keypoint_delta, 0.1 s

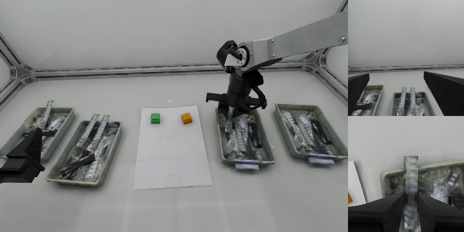R 174 411 386, 6 98 20, 97 -1 -23, 19. L -310 251 198, 3 0 100, 100 -1 -3, 88. Camera 456, -2 73 68, 100 3 0

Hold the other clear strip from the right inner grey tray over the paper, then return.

R486456498508499496485500502 L500500500500500500500499500
